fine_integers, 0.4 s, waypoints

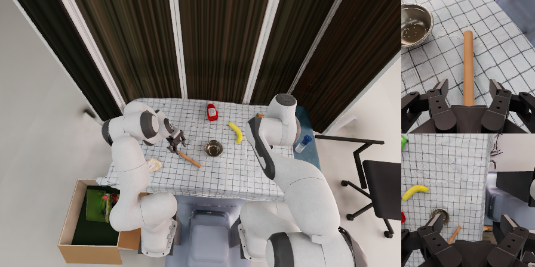R 330 -248 502, -1 1 -100, -100 1 1, 85. L 479 184 101, -29 -43 -86, -84 54 2, 62. Camera -159 13 1440, 49 3 -87, 4 -100 -1
32980,-24830,50220,22105,-22278,-251,8493,47870,18399,10051,12769,-23102,3298,6192

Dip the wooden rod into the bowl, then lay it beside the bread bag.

32978,-24829,50217,22105,-22277,-252,8492,47787,18522,5325,12158,-21667,4489,6208
